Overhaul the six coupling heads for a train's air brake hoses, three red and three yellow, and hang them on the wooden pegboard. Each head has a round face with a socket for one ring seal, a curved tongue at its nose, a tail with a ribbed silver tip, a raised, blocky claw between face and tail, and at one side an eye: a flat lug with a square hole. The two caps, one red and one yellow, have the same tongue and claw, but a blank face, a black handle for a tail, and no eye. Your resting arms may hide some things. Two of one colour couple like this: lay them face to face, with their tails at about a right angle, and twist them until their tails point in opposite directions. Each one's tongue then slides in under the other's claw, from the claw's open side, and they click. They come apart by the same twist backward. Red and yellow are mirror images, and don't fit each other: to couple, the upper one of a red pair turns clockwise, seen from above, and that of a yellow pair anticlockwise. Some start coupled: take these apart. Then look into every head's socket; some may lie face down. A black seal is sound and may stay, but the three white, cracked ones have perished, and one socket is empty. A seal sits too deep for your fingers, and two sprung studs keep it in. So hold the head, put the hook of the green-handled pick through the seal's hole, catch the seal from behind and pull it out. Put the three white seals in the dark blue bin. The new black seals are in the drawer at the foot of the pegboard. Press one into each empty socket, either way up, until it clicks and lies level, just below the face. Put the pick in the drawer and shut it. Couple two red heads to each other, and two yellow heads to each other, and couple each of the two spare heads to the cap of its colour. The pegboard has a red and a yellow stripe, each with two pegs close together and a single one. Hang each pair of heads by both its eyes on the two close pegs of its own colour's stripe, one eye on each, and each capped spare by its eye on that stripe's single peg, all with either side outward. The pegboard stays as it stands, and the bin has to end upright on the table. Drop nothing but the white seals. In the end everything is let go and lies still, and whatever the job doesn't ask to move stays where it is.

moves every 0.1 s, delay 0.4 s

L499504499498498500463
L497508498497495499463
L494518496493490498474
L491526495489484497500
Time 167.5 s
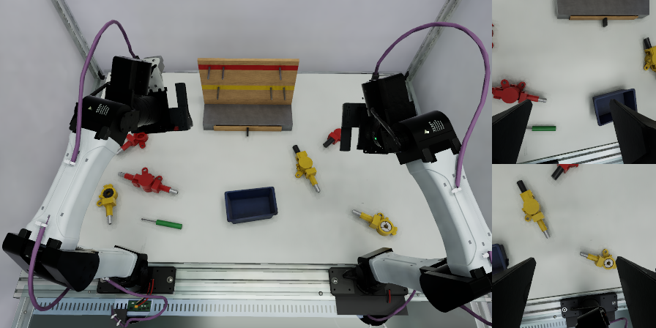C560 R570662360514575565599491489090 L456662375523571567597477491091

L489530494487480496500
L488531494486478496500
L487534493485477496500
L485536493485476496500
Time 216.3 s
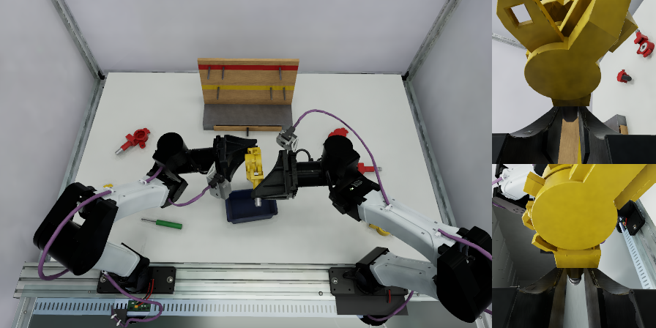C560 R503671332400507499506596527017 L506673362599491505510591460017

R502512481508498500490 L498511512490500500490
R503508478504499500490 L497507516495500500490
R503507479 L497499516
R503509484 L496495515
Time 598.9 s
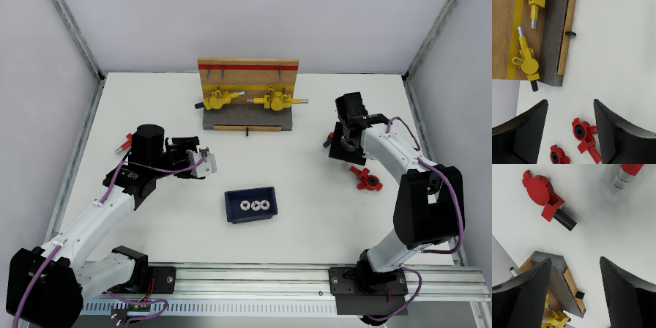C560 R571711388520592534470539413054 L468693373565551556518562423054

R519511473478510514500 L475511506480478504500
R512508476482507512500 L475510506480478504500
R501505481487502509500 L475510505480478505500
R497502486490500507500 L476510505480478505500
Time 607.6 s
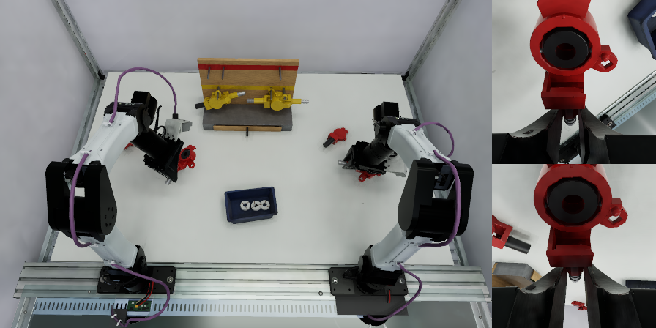C560 R575720376491598517483515403017 L452708360548588500575459448017

R484479511519480503490 L539471469499500476490
R485481511518481502490 L536473472499500477490
R484481510519480502490 L538472472500500476490
R483480511520479502490 L539470473500501474490
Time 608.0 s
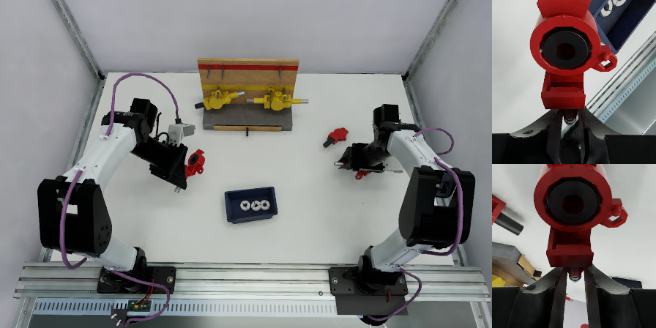C560 R571718375486596524497524403017 L460702351562578498566446448017

R484480511520481502490 L536473476500501476490
R484479511521480502490 L536470476500501475490
R483478511522480501490 L537468475500501474490
R484478511521481501490 L535470477500501476490
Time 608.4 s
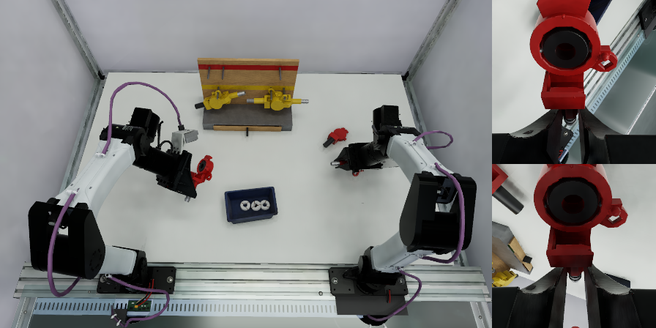C560 R568717375480593531512533406017 L469697343575566497555435449017

R483477512522480501490 L536467476500502474490
R483477513522480501490 L536465477500502473490
R485478512521481501490 L533468479500502475490
R484477511522480501490 L534464478501502475490
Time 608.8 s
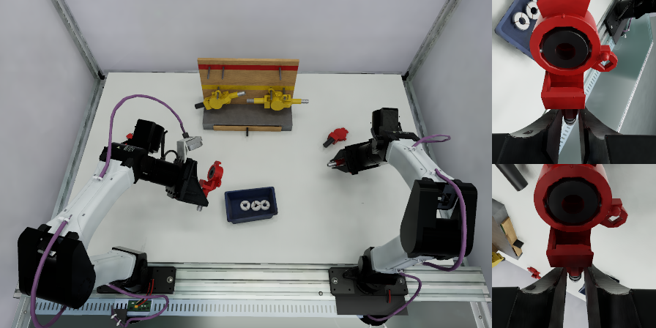C560 R565715375475589537525543413017 L477692334586551497542425449017

R483476511524480501490 L535460479502502474490
R484477511523481501490 L531463481502502476490
R482475511525479500490 L532464487502500477490
R481474512527478500490 L533464495503497479490
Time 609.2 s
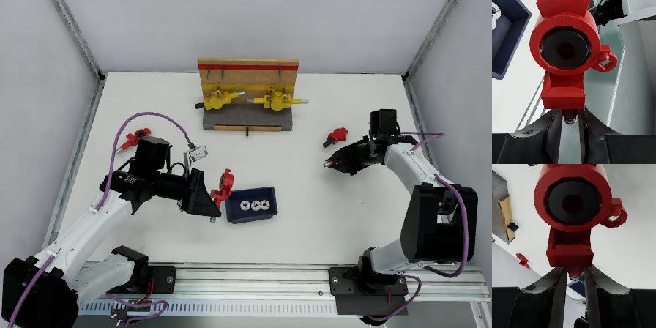C560 R561714375469585542537552423017 L486687327594534496528418450017

R479473512529476499490 L534471504504497483490
R478471511530475499490 L533476512504496487490
R478470512531474499490 L526480518505495490490
R478469512532474499490 L521482516505495491490
